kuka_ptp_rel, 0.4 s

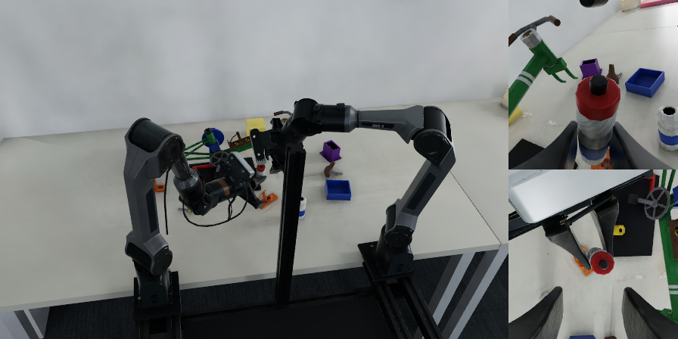R joints 66 81 -68 -19 60 -24, 192 -20 236, 41 21 -88, 90 5 43, 43. L joints -48 95 -17 9 -59 17, 233 7 156, 57 -78 -26, -81 -49 -31, 23. Camera -688 184 1000, 74 -13 -66, -16 -99 2

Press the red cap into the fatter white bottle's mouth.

R: PTP_REL {A1 -2.10, A2 1.20, A3 -2.44, A4 3.78, A5 -0.48, A6 -0.71}
R: GRIP(41.8)
L: PTP_REL {A1 -0.05, A2 0.00, A3 0.09, A4 -0.07, A5 -0.09, A6 0.02}
L: GRIP(0.0)
